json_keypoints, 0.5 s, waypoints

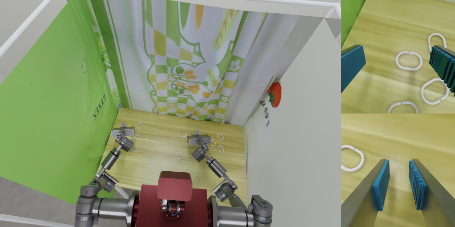R 563 -135 39, 63 12 -77, 18 -98 -1, 22. L 562 360 83, 63 10 -77, 17 -99 1, 74. Camera -97 14 1341, 54 3 -84, 7 -100 1
{"right": {"points": [487.6, -149.9, 131.4, 559.1, -114.5, 39.3, 566.7, -156.3, 38.9]}, "left": {"points": [486.6, 347.8, 175.1, 570.2, 314.1, 83.1, 554.2, 406.2, 82.4]}}

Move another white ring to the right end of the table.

{"right": {"points": [504.2, -102.5, 119.7, 574.6, -57.2, 31.1, 587.7, -97.4, 31.1]}, "left": {"points": [486.6, 347.7, 175.2, 570.1, 314.0, 83.1, 554.2, 406.3, 82.5]}}
